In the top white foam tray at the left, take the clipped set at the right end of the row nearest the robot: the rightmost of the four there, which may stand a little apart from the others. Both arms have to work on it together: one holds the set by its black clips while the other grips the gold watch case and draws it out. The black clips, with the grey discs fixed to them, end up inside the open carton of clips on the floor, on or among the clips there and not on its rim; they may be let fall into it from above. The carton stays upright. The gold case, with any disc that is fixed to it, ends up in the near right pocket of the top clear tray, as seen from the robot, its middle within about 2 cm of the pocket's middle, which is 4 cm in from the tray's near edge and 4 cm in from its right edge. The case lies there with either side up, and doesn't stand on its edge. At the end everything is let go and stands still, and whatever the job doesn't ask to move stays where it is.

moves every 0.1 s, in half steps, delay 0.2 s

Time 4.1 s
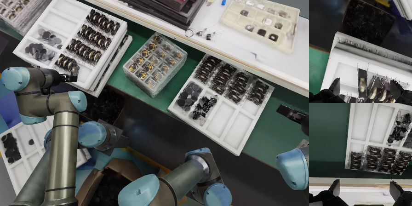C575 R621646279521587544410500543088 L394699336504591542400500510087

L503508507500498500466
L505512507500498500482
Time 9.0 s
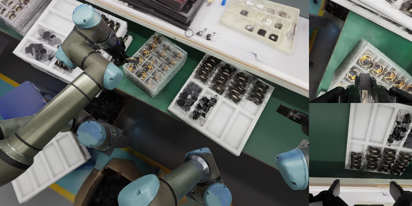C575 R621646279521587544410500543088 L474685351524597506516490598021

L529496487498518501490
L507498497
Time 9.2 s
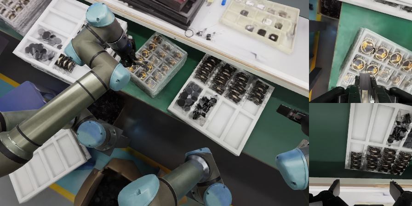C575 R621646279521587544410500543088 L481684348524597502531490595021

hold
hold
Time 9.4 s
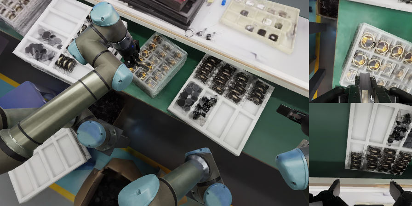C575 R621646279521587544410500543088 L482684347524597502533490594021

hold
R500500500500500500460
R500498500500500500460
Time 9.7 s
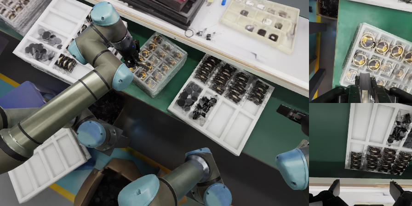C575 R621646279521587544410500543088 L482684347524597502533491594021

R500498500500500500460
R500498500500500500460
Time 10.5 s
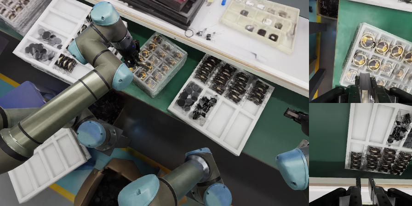C575 R621646279521587544410500543016 L482684347524597502533491594021

R499500507500496500500
R492502527502488499500
R479504557502474499500
R462508590504460498500
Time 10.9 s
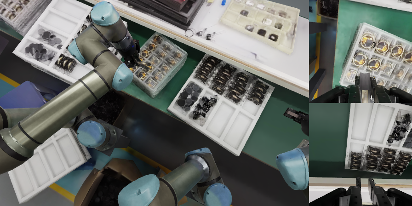C575 R621646280520587545409500541016 L482684347524597502533491594021

R441512616504448498500
R418518639507438497500
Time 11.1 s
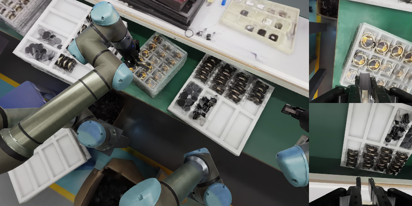C575 R618646287515587547405500531016 L482684347524597502533491594021

R389524654507430497500
R357532663510424498500
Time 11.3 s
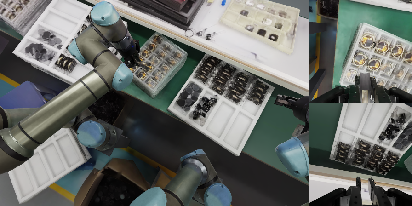C575 R612648299507586551401500513016 L482684347524597502533491594021

R323538662510420498500
R291546652511418500500
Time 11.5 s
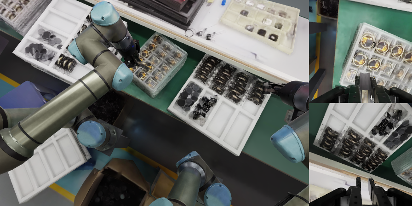C575 R600650314495584554401501489016 L482684347524597502533491594021

R263554634511416500500
R242560610511418500500
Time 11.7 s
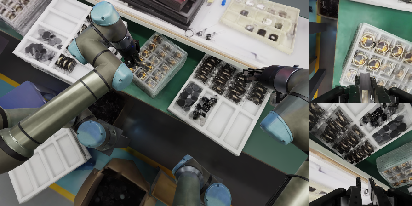C575 R577656331478582553409502458016 L482684347524597502533491594021

R231564582512420502500
R231564552510426502500
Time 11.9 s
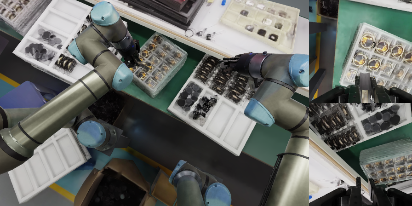C575 R553661341465580548423504436016 L482684347524597502533491594021

R245564524510432502500
R270558500508442503500
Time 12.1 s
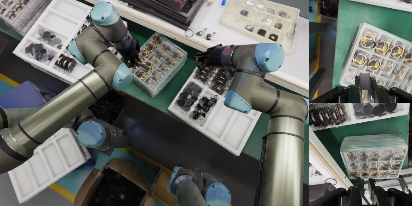C575 R529667345454578541440506421016 L482684347524597502533491594021

R305550487508452503500
R353538482505464502500
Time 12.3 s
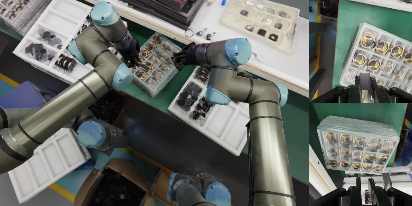C575 R513671345448577536452507413016 L482684347524597502533491594021

R409524486503476501500
R460510493501490502500
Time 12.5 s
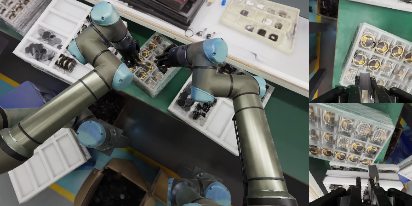C575 R498675344443576530463509408016 L482684347524597502533491594021

R490502498
hold
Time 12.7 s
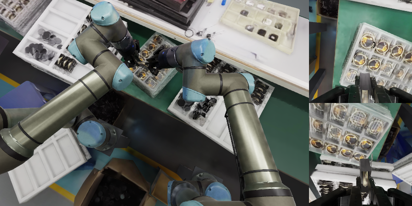C575 R493676343441576528467509406016 L482684347524597502533491594021

hold
hold
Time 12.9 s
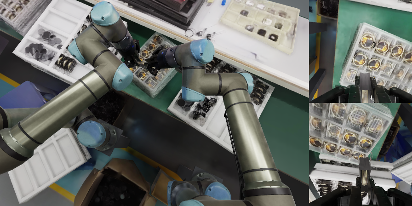C575 R493676343441576528467509406016 L482684347524597502533491594021

hold
R498500501
R496500502
R494500501
R492500501499500498500
R494500502
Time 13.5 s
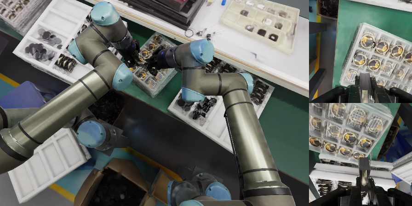C575 R493676343441576528467509406016 L482684347524597502533491594021

R494500502
R494500502
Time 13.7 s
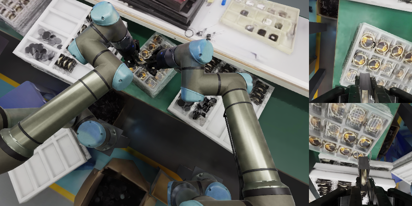C575 R492676343441576528467509406016 L482684347524597502533491594021

R493500503
R495500504
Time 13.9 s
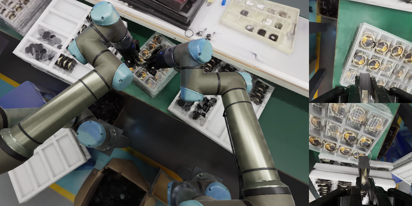C575 R492676343441576528467509406016 L482684347524597502533491594021

R494502502
R494502502
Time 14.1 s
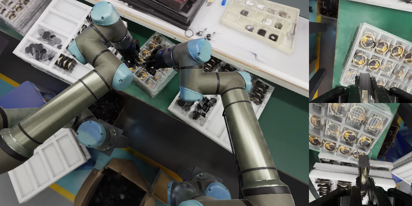C575 R491676343441576528467509406016 L482684347524597502533491594021

R494504502
R495504504
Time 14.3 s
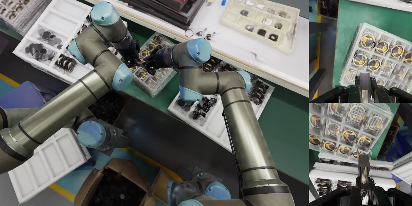C575 R491676343441576528467509406016 L482684347524597502533491594021

R495504504
R495504504
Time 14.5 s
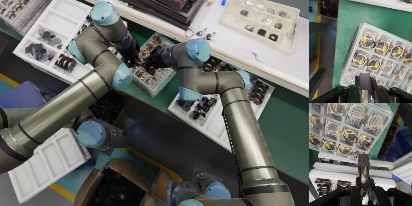C575 R490676343441576528467509406016 L482684347524597502533491594021

R494504502
R494504502
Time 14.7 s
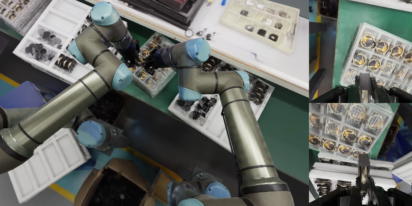C575 R490676344441576528467509406016 L482684347524597502533491594021

R494504502
R497504503
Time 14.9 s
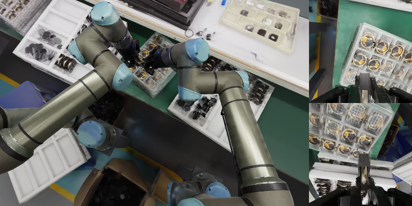C575 R490677344441576528467509406016 L482684347524597502533491594021

R497504503
R497502503
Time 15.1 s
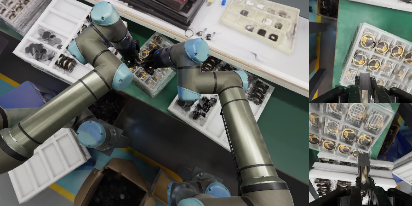C575 R489677344441576528467509406016 L482684347524597502533491594021

R494502502
R494502502
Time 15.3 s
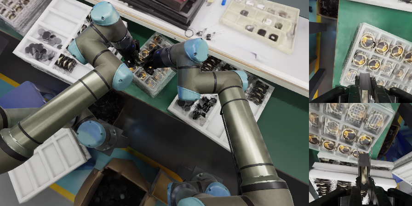C575 R489677344441576528467509406016 L482684347524597502533491594021

R494504502
R497504503
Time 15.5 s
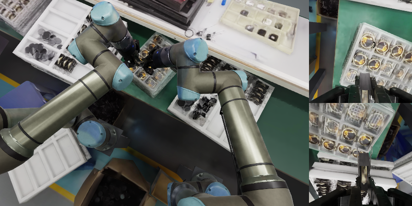C575 R488677344441576528467509406016 L482684347524597502533491594021

R497502503
R497502503
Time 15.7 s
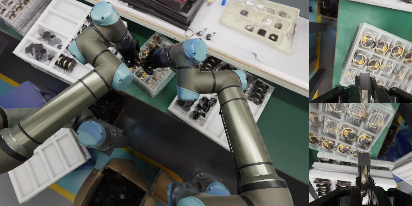C575 R488678344441576528467509406016 L482684347524597502533491594021

R494502502
R494504502
R496504502
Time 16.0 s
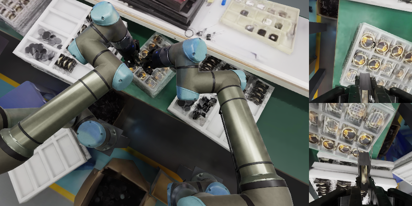C575 R488678345441576528467509406016 L482684347524597502533491594021

R500500500
hold
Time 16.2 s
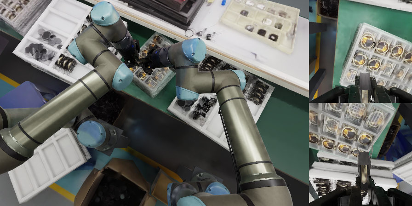C575 R488678345441576528467509406016 L482684347524597502533491594021

hold
R501498502
hold
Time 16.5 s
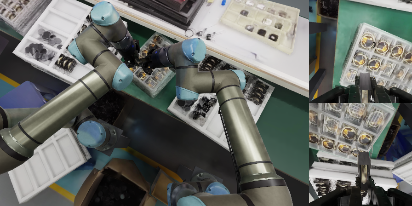C575 R488678345441576528467509406016 L482684347524597501533491594021

hold
hold
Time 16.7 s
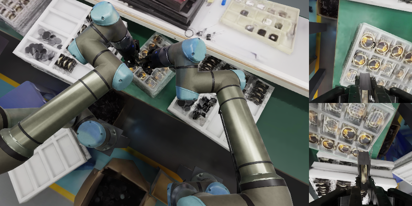C575 R488677345441576528467509406016 L482684347524597502533491594021

hold
hold
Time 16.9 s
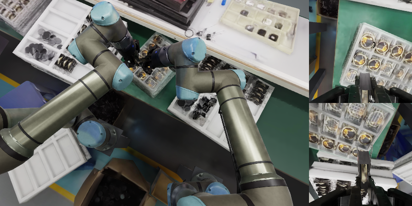C575 R488677345442576528467509406016 L482684347524597502533491594021

R502500504
R502502504
R501502502
R500502500500500500484
R500502500500500500484
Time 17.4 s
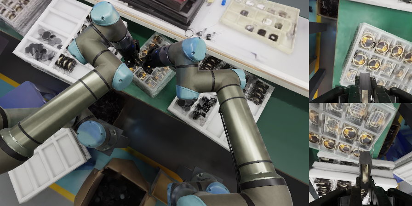C575 R488677345442576528467509406016 L482684347524597502533491594021

R500502500500500500485
R500502500500500500491
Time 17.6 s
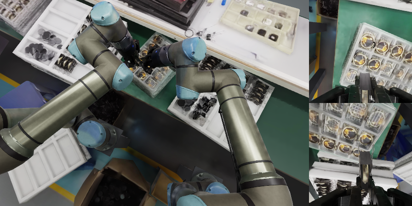C575 R488677345441576528467509406009 L482684348524597502532490594021

R500502500500500500491
R500502500500500500491
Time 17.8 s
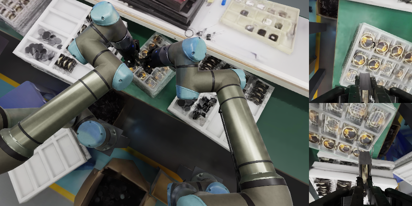C575 R488677345441576528467509406009 L482684347524597502533491594021

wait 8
R499498498
R501494497
R502482495
R502470495
R504452494
R506442493
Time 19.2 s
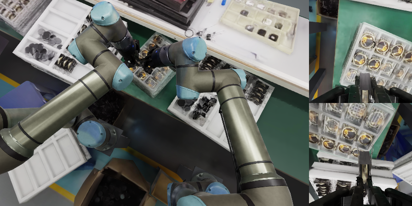C575 R488676345442576527467508406009 L483684347524597501533491594021

R509434492
R509432490
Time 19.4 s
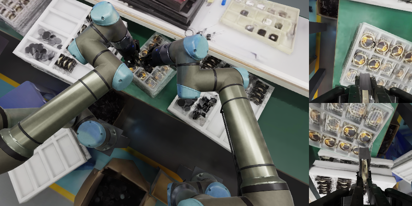C575 R489671344442576527467508406009 L482684347524597502533491594021

R506454493
R502478495
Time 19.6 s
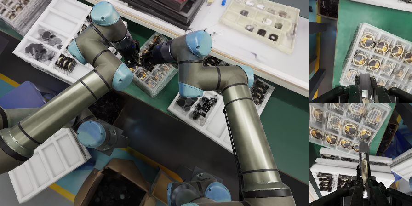C575 R489665343442576527467508406009 L482684347524597502533491594021

hold
hold
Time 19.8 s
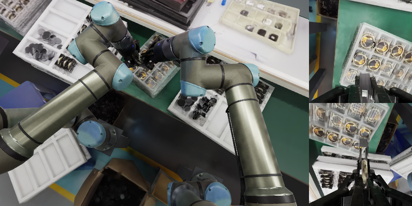C575 R490663343442576528467509406009 L482684347524597502533491594021

hold
hold
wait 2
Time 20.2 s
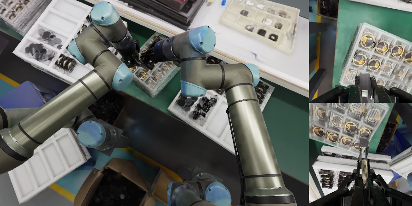C575 R490662343442576528467509406009 L482684347524597502533491594021

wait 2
L493502503
L471502514501500502490
L439504526502500504490
L405506538503498507490
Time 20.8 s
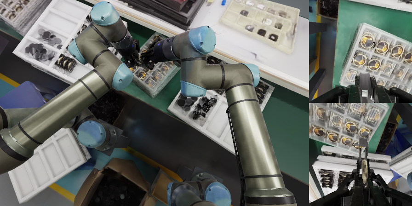C575 R490662343441576528467509406009 L481684348523597502533490594021

L375506543505498507490
L348506541504500509490
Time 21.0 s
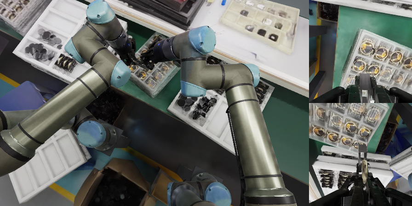C575 R490662343441576528467509406009 L473685351522598502533491594021

L326506531502502510490
L312506517500502511490
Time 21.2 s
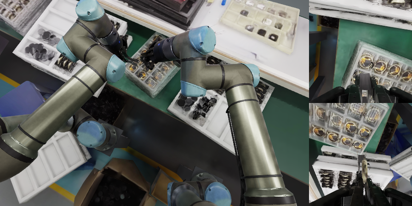C575 R490662343441576528467509406009 L460685355519598504532490594021

L300506500499500509490
L296506480498500510490
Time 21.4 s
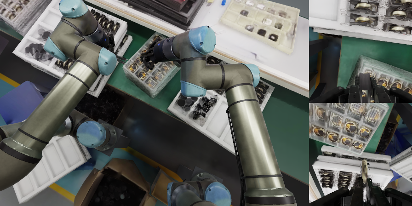C575 R490662343441576528467509406009 L444686357515599504533491594021

L300506459497500508490
L309504440496502506490
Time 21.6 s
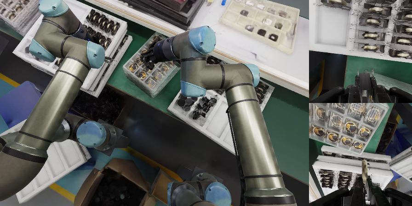C575 R490662343441576528467509406009 L425687356513599503533493594021

L324504425495502504490
L344502414494502502490
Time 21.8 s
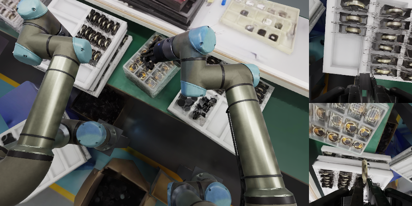C575 R490662343441576528467509406009 L407688351511599502534495594021

L366502411494500501490
L390502414494500501490
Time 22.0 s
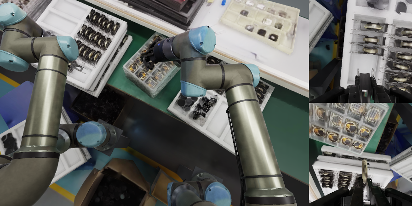C575 R490662343441576528467509406009 L392688343509600500535497594021

L413502424
L439500439497502499490
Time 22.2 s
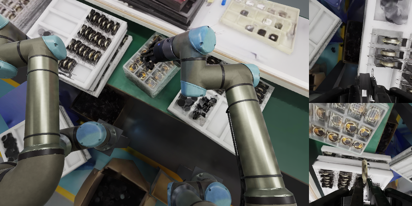C575 R490662343441576528467509406009 L380688334509600497535499594021

L464498461
L487498484
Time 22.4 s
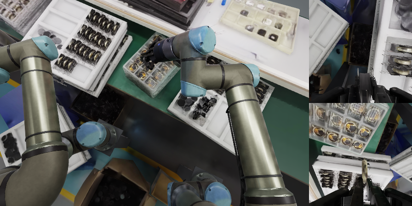C575 R490662343441576528467509406009 L375688329509600497535500594021

hold
hold
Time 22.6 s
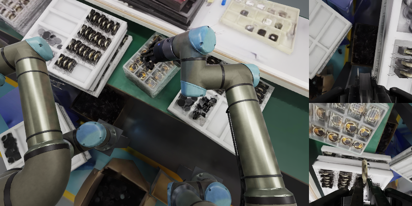C575 R490662343441576528467509406009 L373688327510599496535500594021

hold
hold
